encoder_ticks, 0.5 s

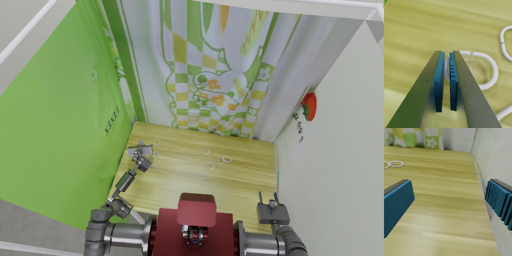R joints 47 -93 81 123 -35 -14 -155, 286 -397 115, 93 -1 -37, 1 -100 5, 74. L joints -108 -83 121 -93 11 75 -42, 577 365 32, 63 11 -77, 17 -99 0, 5. Camera -97 14 1341, 54 3 -84, 7 -100 1
2587,992,2972,3445,1654,1888,286,74,817,1106,3421,992,2169,2901,1570,5

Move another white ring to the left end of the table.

2587,992,2972,3445,1654,1888,286,74,827,1103,3421,1015,2177,2868,1562,22
